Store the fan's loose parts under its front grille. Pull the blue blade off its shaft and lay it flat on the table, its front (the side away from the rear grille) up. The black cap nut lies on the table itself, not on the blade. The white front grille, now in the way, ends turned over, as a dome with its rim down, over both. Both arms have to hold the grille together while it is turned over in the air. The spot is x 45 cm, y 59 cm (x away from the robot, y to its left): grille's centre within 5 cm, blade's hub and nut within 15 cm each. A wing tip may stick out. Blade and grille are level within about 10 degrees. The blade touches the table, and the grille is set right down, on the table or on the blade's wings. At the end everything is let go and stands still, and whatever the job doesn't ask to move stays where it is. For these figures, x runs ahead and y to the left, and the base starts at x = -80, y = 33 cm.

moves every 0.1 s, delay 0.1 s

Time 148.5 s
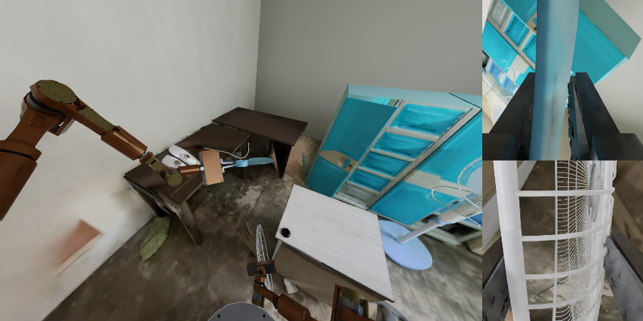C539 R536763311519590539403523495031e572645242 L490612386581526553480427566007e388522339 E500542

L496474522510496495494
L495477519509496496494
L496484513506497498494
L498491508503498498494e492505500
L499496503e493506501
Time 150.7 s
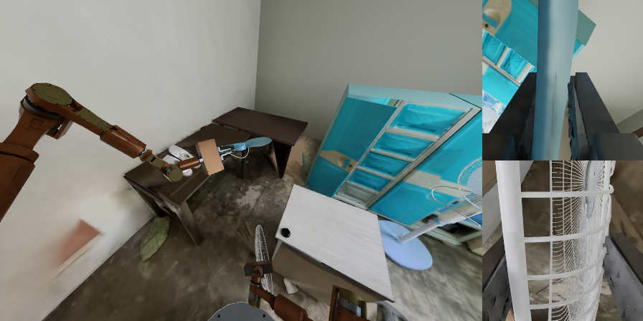C539 R532760310520590539403524495031e570644242 L488601395578513561471421554007e384523339 E500542

hold
hold
hold
R500500499500499500490
R500500499500498500490
R500500496498496499490
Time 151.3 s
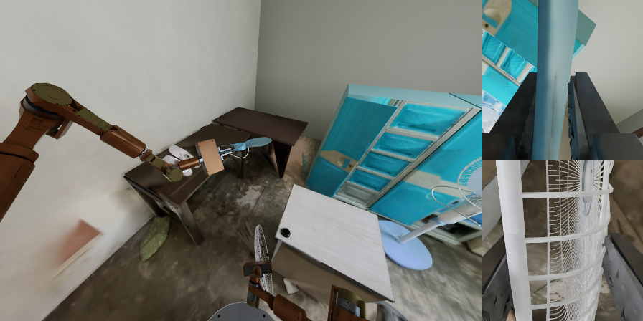C539 R530760310519590539403523494030e569644242 L488601395578513561471421554007e384523339 E500542

R501501494497495498490
R501501494497494498490
R501501495497493498490
R502501494497493498490
R502501493496493497490
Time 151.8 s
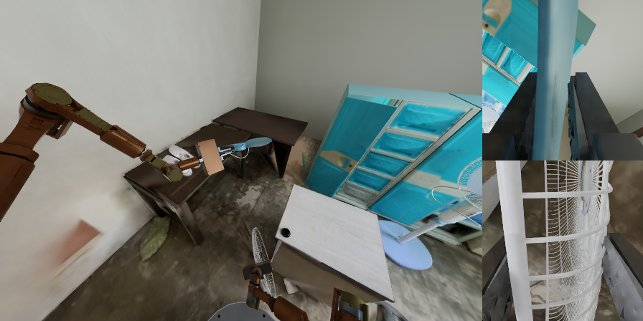C539 R530759307517592536405526480030e570644240 L488601395578513561471421554007e384523339 E500542

R502502493496493497490
R501502493497493497490
R502502493497493497490
R502501493497492497490
R502501494497494497490e496498494
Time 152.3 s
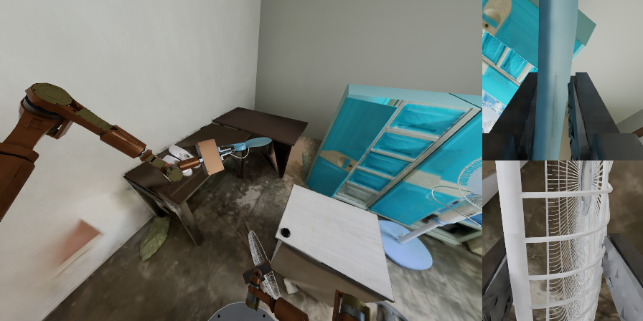C539 R529760304517593533410528466030e571644239 L488601395578513561471421554007e384523339 E500542

R502502494498495497490e494498494
R501502495498496498490
R501501497499497499490
R501500499
R501500500
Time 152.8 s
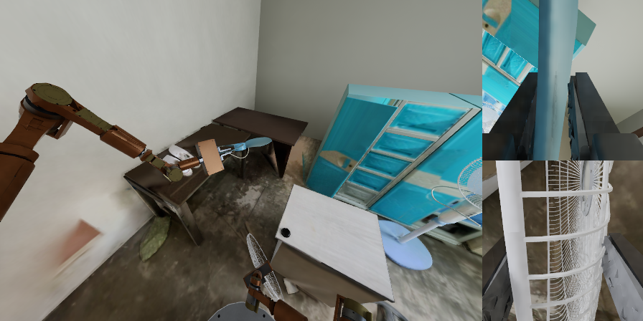C539 R530760302517593532413530460030e570644237 L488601395578513561471421554007e384523339 E500542

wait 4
R501501499499499499490
R501501498499498499490
R501501496499496498490
R501501493498495497490
R501502492498494497490
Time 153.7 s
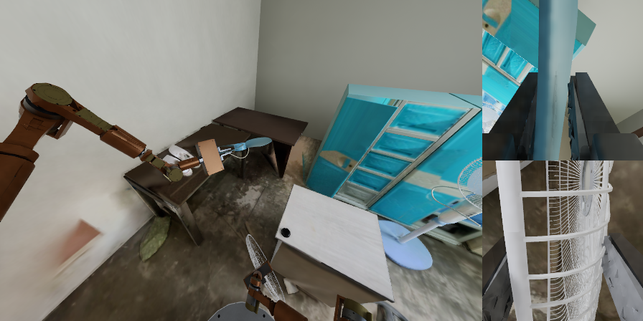C539 R529761301518593531416531455030e570644236 L488601395578513561471421554007e384523339 E500542

R501503492498493497490
R502503490498493497490
R502502489498493497490
R503503490498493496490
R503503492498494496490
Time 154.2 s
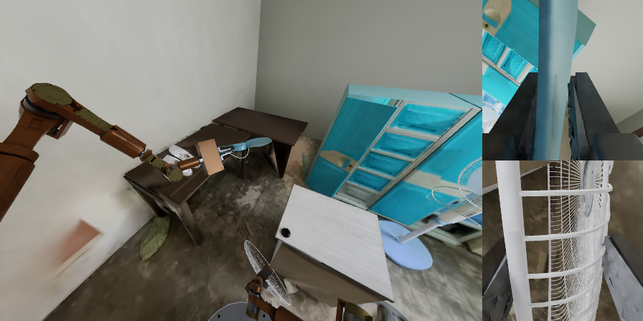C539 R531762295520593530426534443030e570644234 L488601395578513561471421554007e384523339 E500542

R503503491498493497490
R505503490499493497490
R504503492499494497490
R502503494499495497490
R501502497500497498490
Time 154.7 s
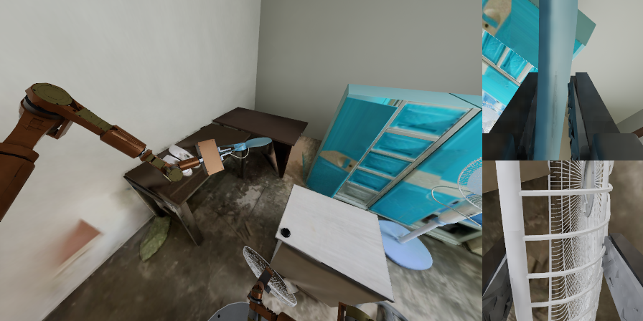C539 R533764291522593530435537433030e570644233 L488601395578513561471421554007e384523339 E500542

R500501498500498499490
hold
hold
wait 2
R499499498500500500505
R497498496
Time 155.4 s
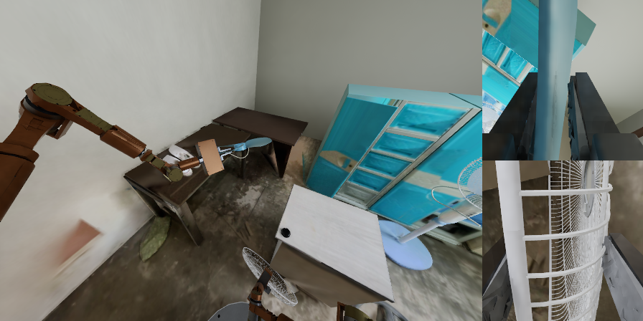C539 R533764290523593530437538432030e570644232 L488601395578513561471421554007e384523339 E500542

R495496494
R493495492
R493496491
R494497492
R494497494
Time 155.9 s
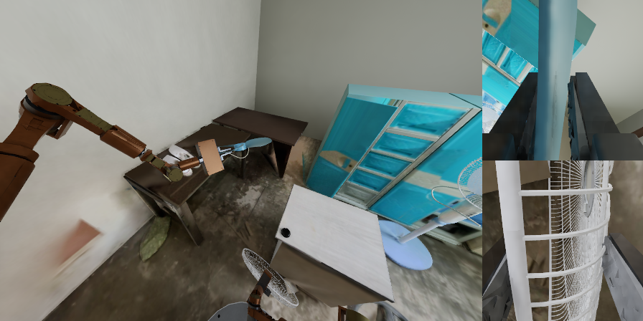C539 R532762287524592530438539432030e570643230 L488601395578513561471421554007e384523339 E500542

R495498495
R497499497
R499500498
hold
hold
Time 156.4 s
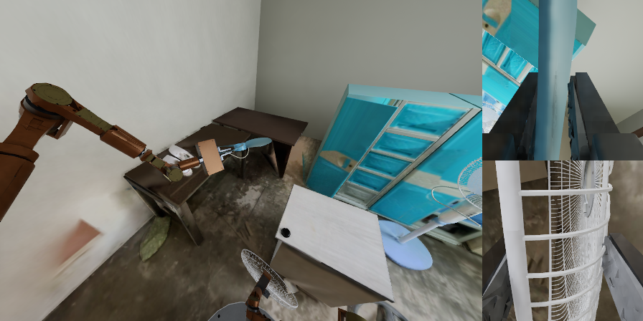C539 R531762286524592530438538432030e569643229 L488601395578513561471421554007e384523339 E500542

hold
R497499499
R496497498
R493493497500499500500
R489490496500497500500
R488488496500496500500
R487486496500497500500
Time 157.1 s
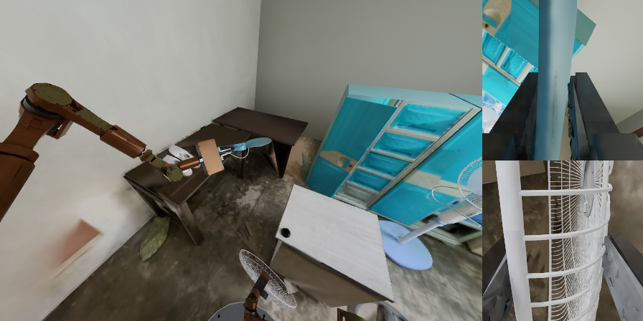C539 R526757285523592531440539430030e570643228 L488601395578513561471421554007e384523339 E500542

R488486498500497500500
R490486501500496500500
R492486503500496500500
R493487504499497500500
R495491504500498500500
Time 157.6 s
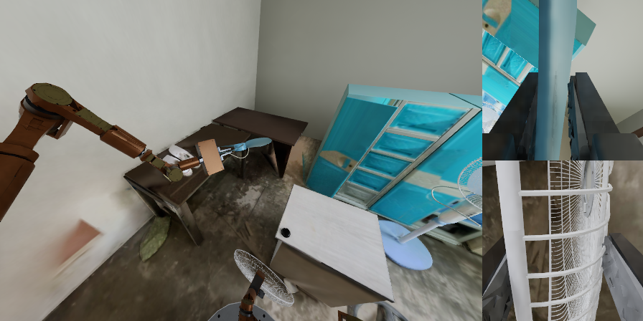C539 R521750286521592532446539425030e570643227 L488601395578513561471421554007e384523339 E500542

R498495503
R499498501
hold
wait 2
R498499501499499501500 L498499501502499501505
R497498502 L495496502503498502500
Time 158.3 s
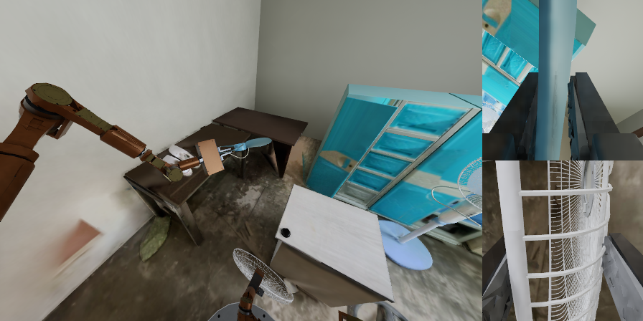C539 R520748287520592533447538424030e570643227 L488601395578512561471420553007e384522338 E500542

R495495506500498500500 L491493504505497503500
R493494508500497500500 L487490505507496504500
R488491511500496501500 L486489505507495505500
R486489513500495502500 L486489504508495505500
R482485516500494502500 L486489504508495504500e494496498
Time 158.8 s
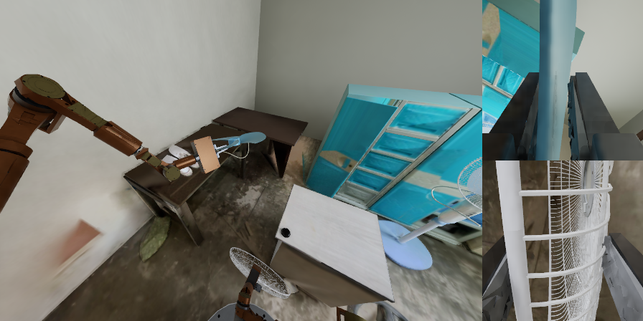C539 R515744291517593534451537421030e570643230 L481596398572510569474412540007e384518337 E500542

R480483516500493502500 L486490505507495504500e492497498
R478481516501491503500 L486490505507495504500
R476480514501491503500 L486489505508495505500
R476480512501491502500 L486489505508495505500
R476480512501491502500 L486489505507496504500
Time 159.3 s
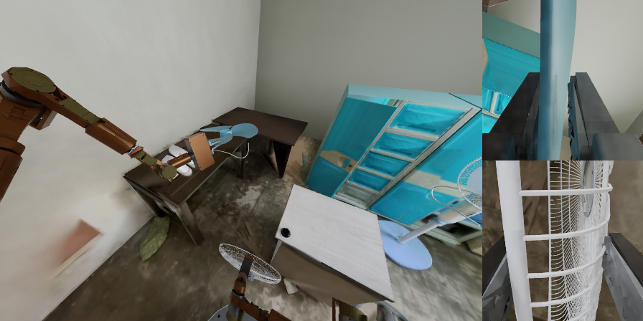C539 R503734299508593536463536414030e568643234 L473590400564505576480405524007e383515336 E500542

R477480511502490502500 L487489505507496504500e493498498
R479479511504489501500 L487490504507495505500e493500499
R482480511505489500500 L490493503505496503500
R483481511505488499500 L494496502503498501500
R487481511505488497500 L497498501
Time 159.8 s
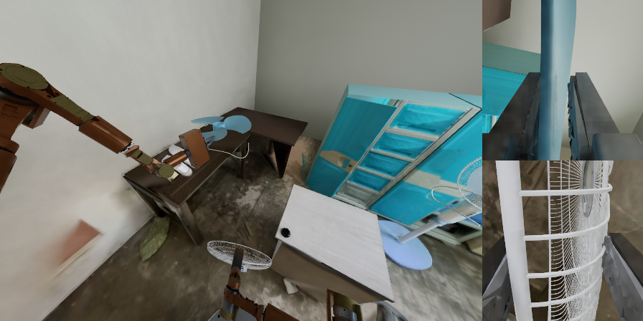C539 R493723305499591543482542411030e568643238 L468586402559501581485402512007e381514336 E500542

R490480511506489497500
R494480512507490497500
R497480512507491497500
R501478512508491498500e508503493 Le494505500
R506478513508491498500e513504490 Le493505500
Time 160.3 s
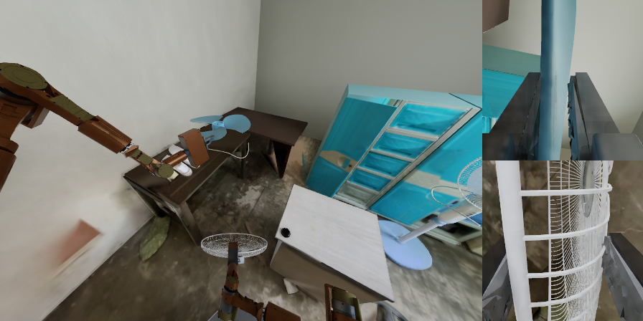C539 R489712312494584554502554416030e571645240 L468585402559501581485402512007e380514335 E500542

R511479512508492499500
R514478512509493500500
R517478513509494500500
R519478513508494501500
R520478514508495502500
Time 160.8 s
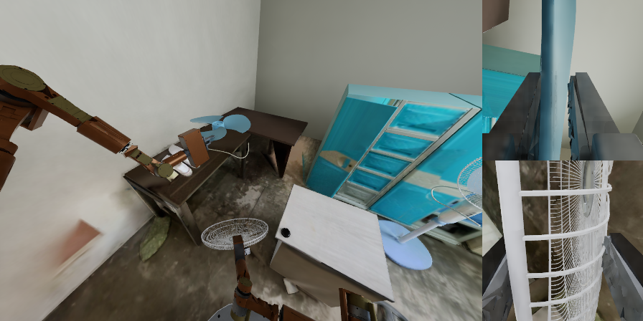C539 R497699318487575565513566426030e584648239 L467585402559501581485402512007e379515336 E500542

R521479515508496502500 Le493505500
R522479514508496501500 Le492506500
R523478514508496501500
R523479515508496502500
R523479516508497502500
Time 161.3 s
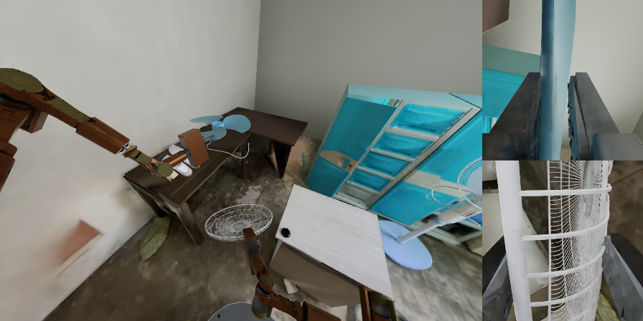C539 R508687326479564574515577438030e601650240 L467586402559501581485402512007e377516336 E500542

R524480515508498502500e528500497
R526480514507498502500e528499495
R528481512507498502500
R529482512507499502500 Le494505500
R531483512507500501500 Le493506500
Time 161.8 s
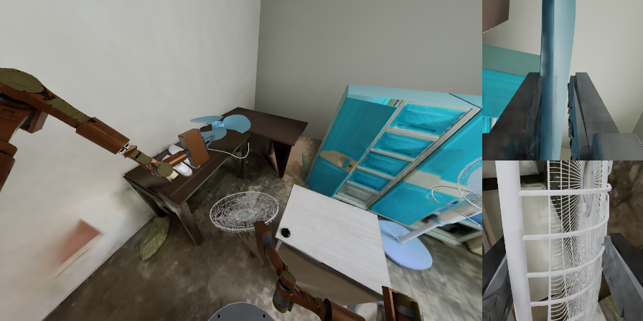C539 R520678332474554580514584448030e615649240 L468585402559501581485402512007e377516335 E500542

R531483511507500501500
R532484510506500502500
R533485509506501502500
R533485509506501501500
R534486509506501501500
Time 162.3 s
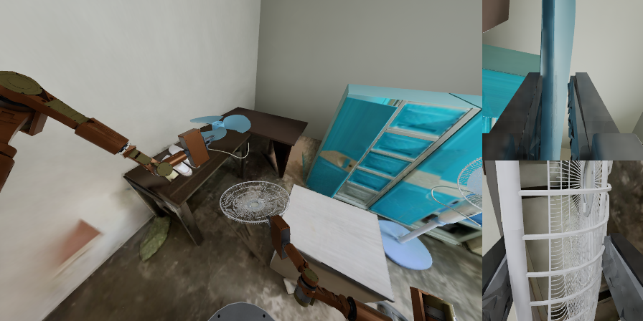C539 R539668338473542587511591459030e634645238 L467586402559501581485402512007e375518335 E500542

R534485508506501501500
R534486508506501501500 Le494506500
R532487508505501501500 Le493506500
R530488507505501501500
R526489506504501501500
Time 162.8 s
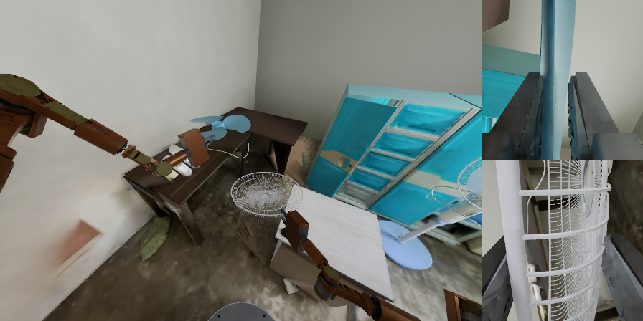C539 R556660342474532591507595469030e648640236 L467586402559501581485402512007e373519335 E500542

R522490505503501500500
R517492504503501500500
R514494504
R509496503502500500500 Le495505500
R505497501 Le494506500
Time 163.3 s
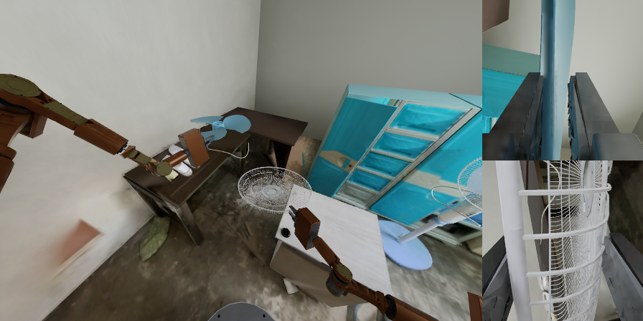C539 R565657344475528593506596473030e656636235 L468585402559501581485402512007e373519335 E500542

R503498500
hold
hold
hold
hold
R502500501500500500490 L500501500500500500490
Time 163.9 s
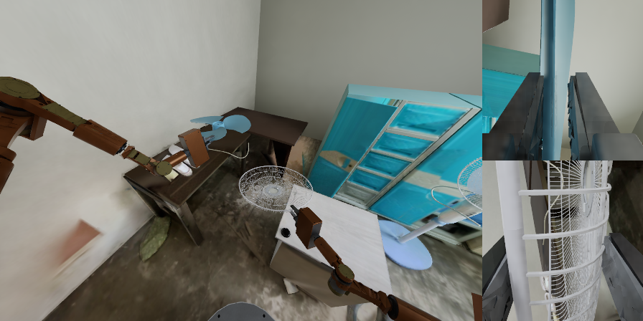C539 R565656344475527593506596473030e657635234 L468586402559501581485402512007e372520335 E500542

R505500501
R511500501501503500490
R516499502501504500490
R523499504501504500490
R527499504502505500490
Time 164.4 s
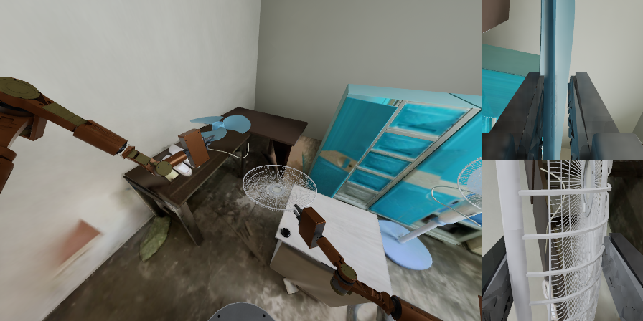C539 R572656345479526594504597474030e659634232 L467586402559501581485402512007e371520335 E500542

R532499505502507499490
R535499505502507499490 Le494506500
R535499505502507500490 Le493506500
R535499505502507500490
R535498505502507500490
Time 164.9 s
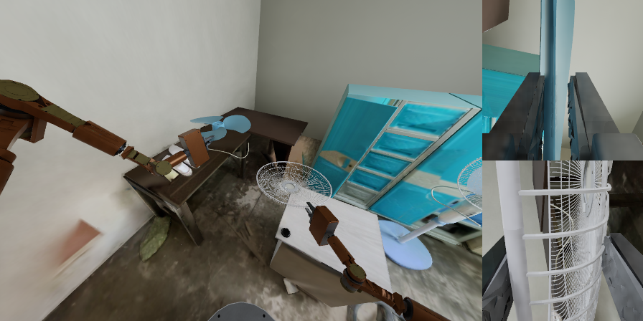C539 R591655348491522597501598478030e664630229 L468586402559501581485402512007e370522335 E500542

R535498505502507499490
R535499505502507499490
R535499505502507500490
R532498505502506500490
R530498505502506499490 Le495505500
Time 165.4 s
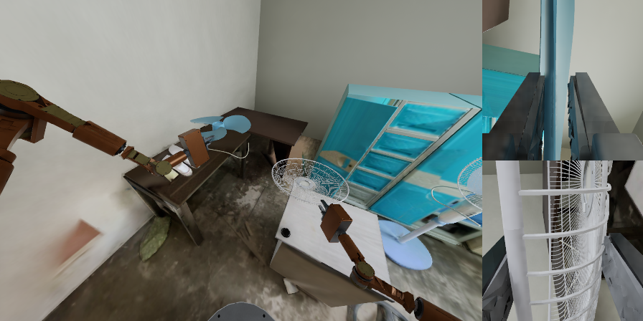C539 R609654351504518598498598482030e669626226 L468586402559501581485402512007e370522335 E500542

R524499504501505499490 Le494506500
R519500502501504500490
R513500501
R508500501
R504499501
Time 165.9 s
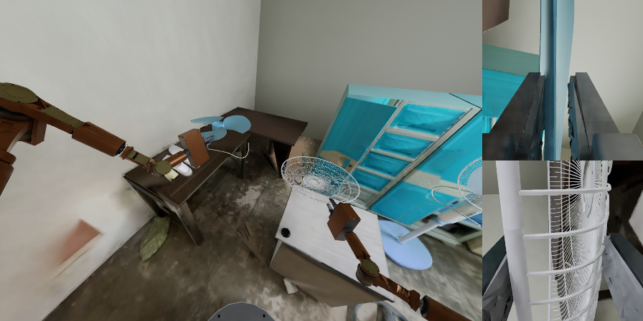C539 R618653352510517598498599484030e671624225 L468586402559501581485402512007e368523335 E500542

hold
hold
hold
R500500501e497502499
R500497506501500500490e495504498
R500493511502499501490e492506497
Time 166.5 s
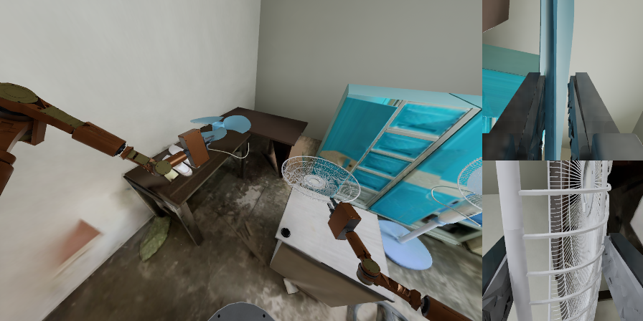C539 R618653353510516598498599484030e670624225 L468586402559501581485402512007e368523335 E500542

R501489516503498502490e490507495
R503486520503497502490e487508494
R507484521503497501490e485509492
R512483521504497501490e483510491
R517483521504497501490e481510490
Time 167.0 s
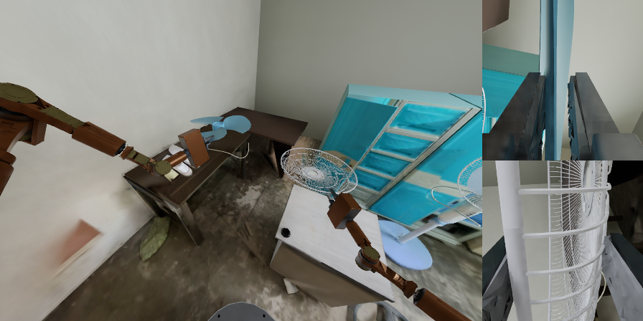C539 R621644364503510599496599491030e663629221 L468586402559501581485402512007e368523335 E500542

R522485519503498500490e479511490
R527487515502498499490e478510490
R533490510501498499490e478509488
R538494505501499499490e478508488
R542498499500499499490e478507488
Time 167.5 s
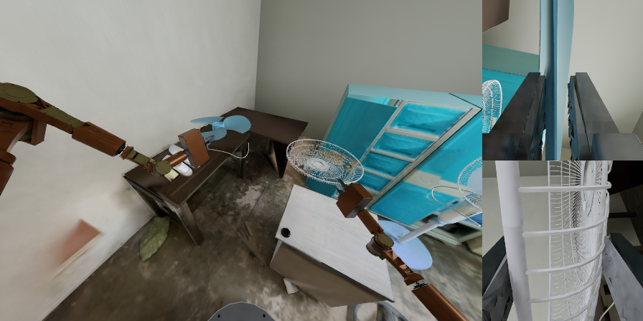C539 R636637372499505600498600495030e652634216 L468586402559501581485402512007e368523335 E500542

R543502494498499498490e479506489
R543505489e481505489
R542508484498499499490e482504490
R538510480497499500490e483503490
R535511479497500499490e485502491
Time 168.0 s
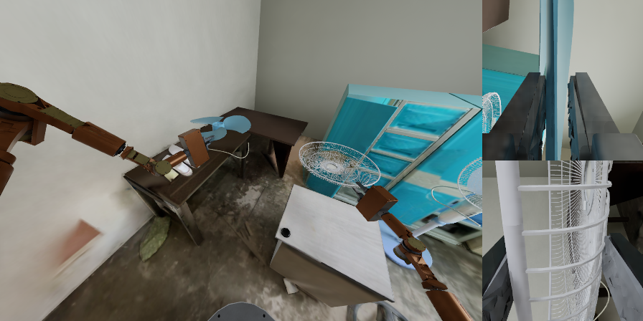C539 R658640365496509599501600491030e642636211 L468586402559501581485402512007e368523335 E500542

R529510480497500500490e488502493
R523509482e490501494
R517507486498500501490e493501495
R509504491e496500497
R503501497e498500498
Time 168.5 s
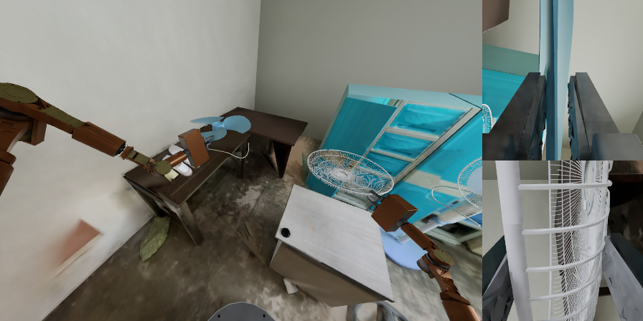C539 R669645357496514599502599486030e637637208 L468586402559501581485402512007e369523335 E500542

hold
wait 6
R492500505 B501498494
R484500509500498500490 B503496488
R481500511500497499490 B504495484
R481500511500497500490 B505493481
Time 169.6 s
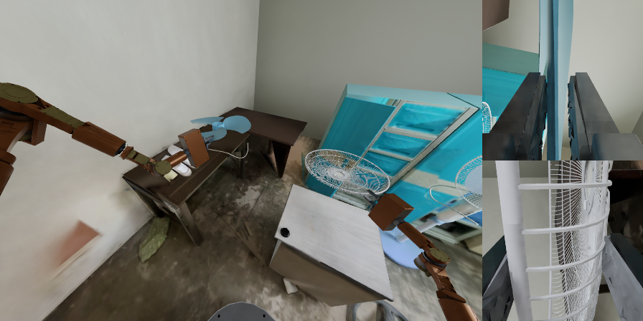C539 R665645359495514599502599486030e637638209 L470586403560501580485402512007e370523337 E500542

R481500511 B505493479
R481500511500498500490 B506492479
R481500511500497500490 B506492479
R481500510500497500490 B506492479
R481500510500497500490 B506492479
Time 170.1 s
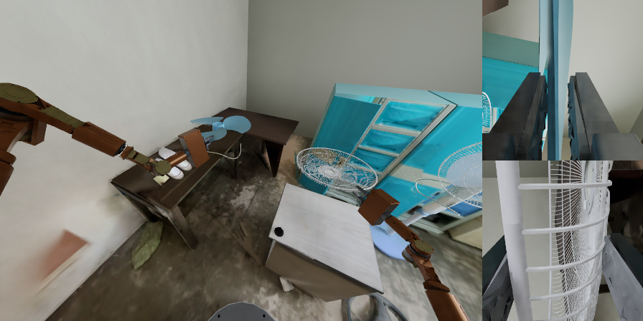C540 R656645366489514598502599486030e638640214 L470586403560501580485402512007e371523337 E500542

R481500510500497499490 B506493479
R481500510500498499490 B505493479
R481500510500498500490 B505493479
R481500510500497500490 B505492480
R481500509500497500490 B506492480
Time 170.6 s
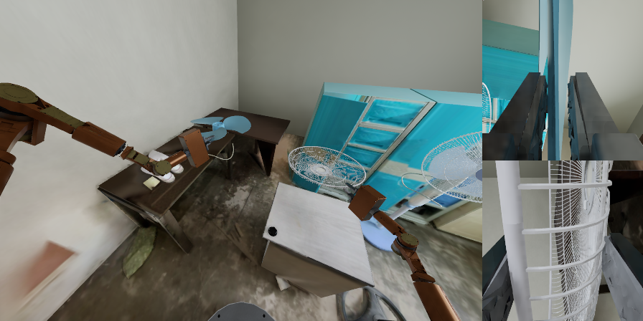C540 R642652370484514598503599486030e635648217 L467593401559501581485402512007e368530334 E500542

R480500509500497500490 B506492480
R480500509 B506492479
R480500509500498500490 B506493479
R480500509501497500490 B506493479
R480500508501497500490 B505493479
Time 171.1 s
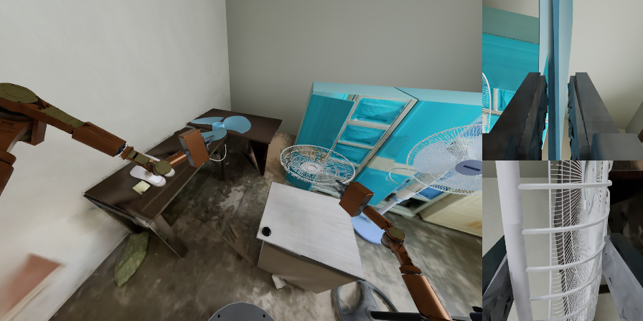C541 R633647375479514597504599487030e635645221 L467588400559501581485402512007e368526333 E500542

R480500508500497500490 B505492479
R480500508 B505492479
R479500508500498500490 B506492480
R479500508500497500490 B506492479
R480500507500497500490 B506492479
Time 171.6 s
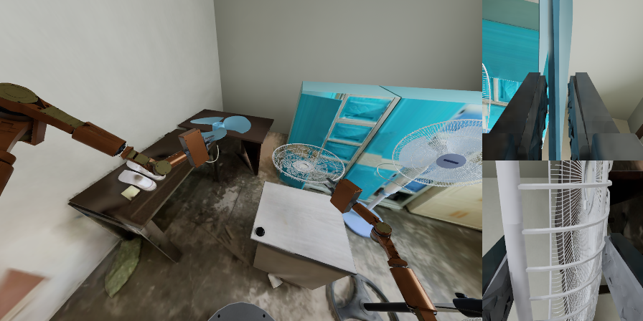C540 R623649379476514596504599487030e631648225 L468590402560501580485402512007e369527336 E500542

R480500507500497500490 B506493479
R479500507 B506493479
R479500507500498500490 B506493479
R479500507500497500490 B506492480
R479500507500497500490 B506492480
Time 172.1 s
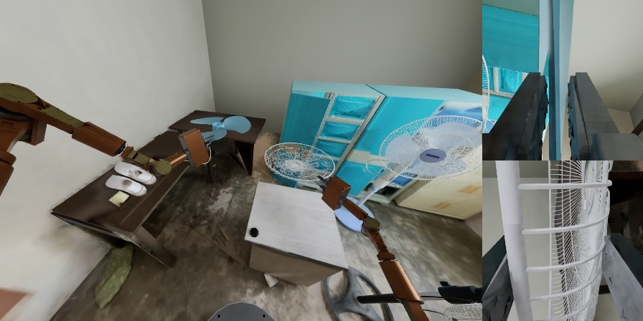C540 R611645380471514595505599487030e628646227 L469586399560501580485402512007e369524333 E500542

R479499506500498500490 B506492479
R479499506500498500490 B506492479
R479500506500497500490 B506493479
R479500505500497500490 B506493479
R479500505500497500490 B505493480
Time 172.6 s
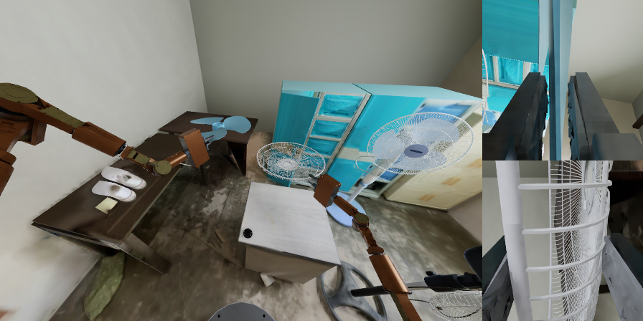C540 R599649386465514593506599488030e625651235 L468590400559501581485402512007e369527333 E500542

R478500505 B505492480
R478500505500498500490 B506492480
R479500505500497500490 B506492479
R479500505501497500490 B506493479
R478500505501498500490 B506493479
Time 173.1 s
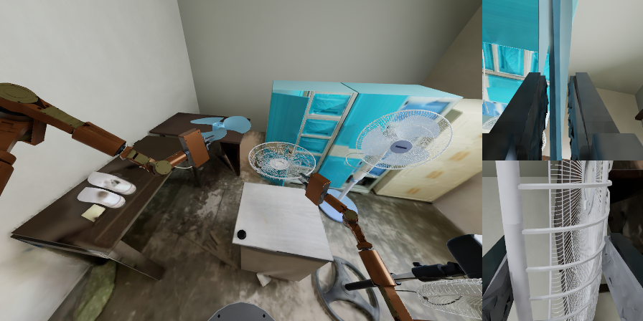C540 R584645386460514591507599488030e617648236 L465586397559501581485402512007e366524331 E500542

R478500504500498500490 B506493479
R478500503500497500490 B506492479
R478500503500497500490 B506492479
R479500504500497500490 B506492480
R478499504 B506493479
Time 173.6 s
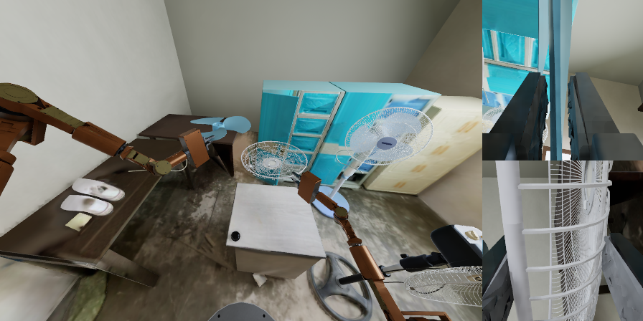C540 R576648391456514589508599489030e617651243 L467589400559501581485402512007e368526333 E500542

R478499503500498500490 B506493479
R478500503500497500490 B506493479
R478500503500497500490 B506492480
R478500502500497500490 B506492480
R478500502 B506492479
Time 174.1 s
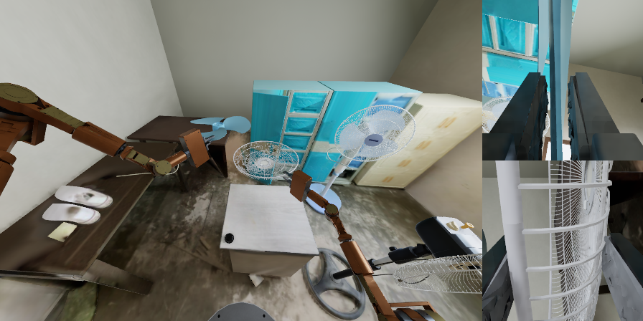C540 R567649390452514587508599489030e614652244 L471590399559501581485402512007e372527332 E500542

R478500502500498500490 B506493479
R477499502500497500490 B506493479
R478500501500497500490 B506493479
R478500501500497500490 B506493479
R478500501 B506493479
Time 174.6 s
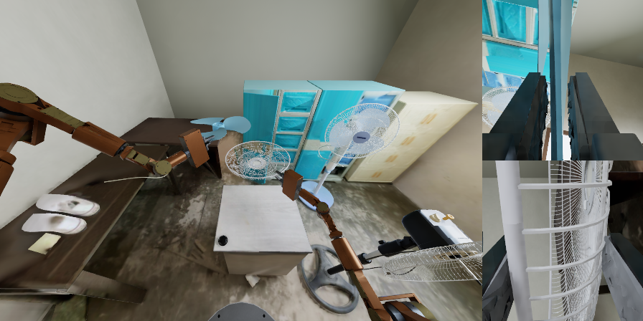C540 R550645395447514584509599489030e606648252 L465586401558501581484402512007e367523333 E500542

R478500501500498500490 B506493480
R477500501500497500490 B506492480
R478499500500497500490 B506492480
R478499500500497500490 B506492479
R478500500500497500490 B506493479
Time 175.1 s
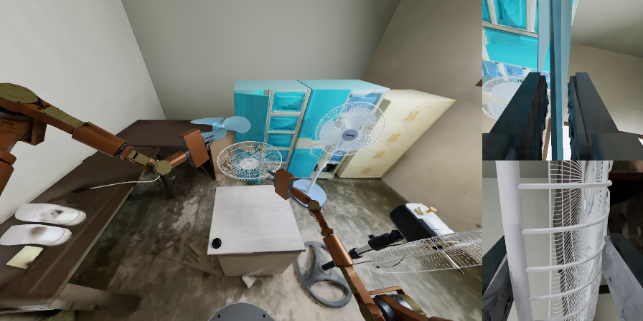C541 R542648392444514582509599489030e602651251 L469589399559501580485402512007e370526333 E500542

R478500500 B506493479
R487500500 B505495485
R496499500 B503496491
hold
hold
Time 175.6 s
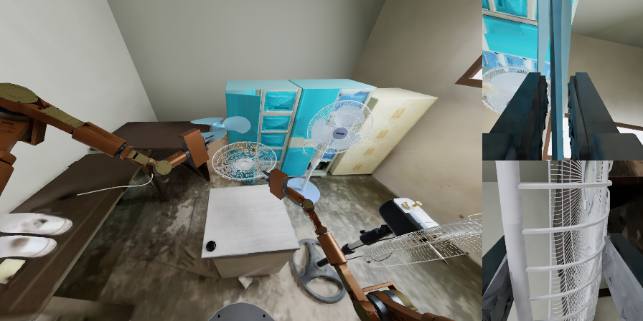C540 R533649392442514580510599489030e597651253 L467590398559501581485402512007e367527330 E500542

hold
hold
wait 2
L497505498
L494509495
L484517489
